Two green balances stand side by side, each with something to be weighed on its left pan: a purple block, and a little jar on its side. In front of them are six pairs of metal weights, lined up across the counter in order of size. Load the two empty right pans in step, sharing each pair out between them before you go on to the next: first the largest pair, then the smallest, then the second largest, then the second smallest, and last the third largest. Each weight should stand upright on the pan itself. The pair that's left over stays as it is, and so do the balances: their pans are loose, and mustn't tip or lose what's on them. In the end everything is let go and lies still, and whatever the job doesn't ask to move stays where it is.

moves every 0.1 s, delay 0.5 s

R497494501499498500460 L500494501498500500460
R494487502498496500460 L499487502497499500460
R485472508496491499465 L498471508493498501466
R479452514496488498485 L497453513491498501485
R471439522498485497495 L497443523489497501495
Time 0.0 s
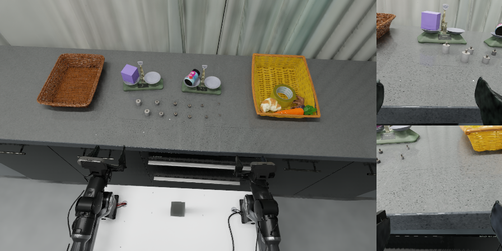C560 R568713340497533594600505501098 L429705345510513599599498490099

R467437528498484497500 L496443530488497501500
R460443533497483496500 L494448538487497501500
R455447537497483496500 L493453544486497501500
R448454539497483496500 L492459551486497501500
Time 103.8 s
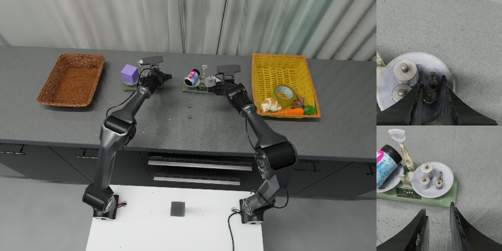C560 R541690413493568573600501509019 L465709440487571569598500519018

L490462479506510500500
L484464465505513501500
L479472454504513501500
L478478451504513501500
L484486461500510501500
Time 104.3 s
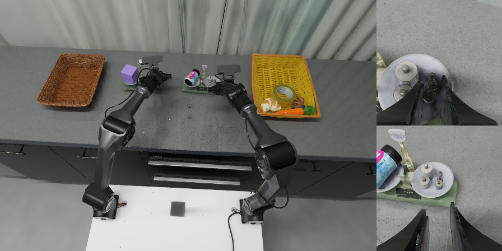C560 R541690413493568573600501509019 L465705439489569571599498516018

L490492472496507502500
L497498486495504501500
L500505493496502501500
L502508498497501500500
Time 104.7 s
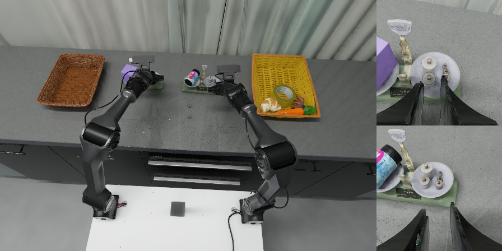C560 R541690413493568573600501509019 L457694425498566575600499503018

L502508500
L502507501
L502507501
L502507501
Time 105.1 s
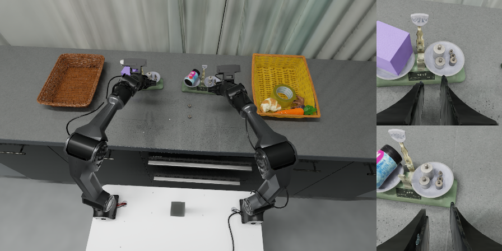C560 R541690413493568573600501509019 L454689418502568574600500498018

L502506501
L501505501
L501504501
hold
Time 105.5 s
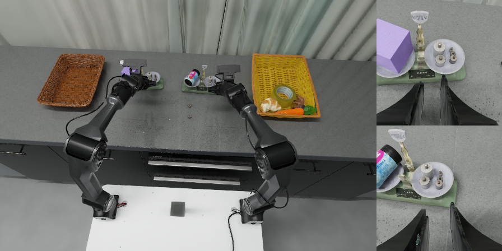C560 R541690413493568573600501509019 L454690418502568573600500497018

hold
hold
hold
hold
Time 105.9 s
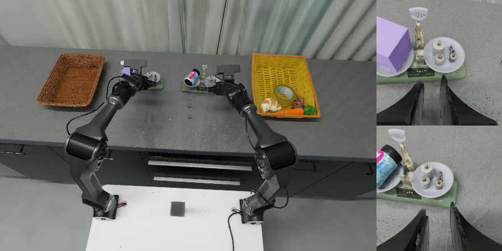C560 R541690413493568573600501509019 L454691418502569573600500497018

hold
hold
hold
hold
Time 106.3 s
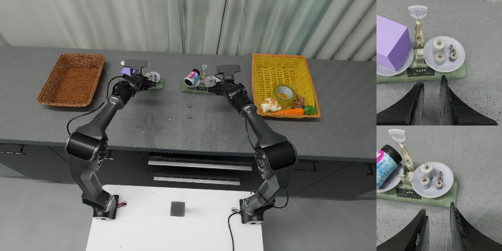C560 R541690413493568573600501509019 L454691418502569572600500497018

hold
hold
hold
hold
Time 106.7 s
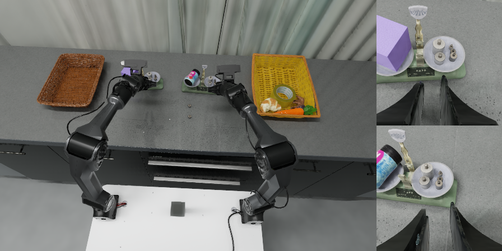C560 R541690413493568573600501509019 L454691418502569572600500497019

hold
hold
hold
hold
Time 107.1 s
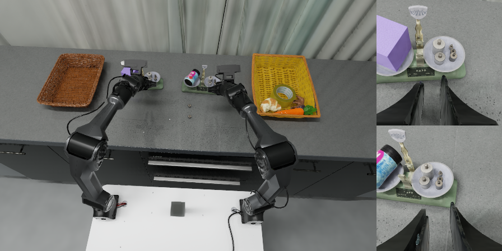C560 R541690413493568573600501509019 L454691418502569572600500497018

done
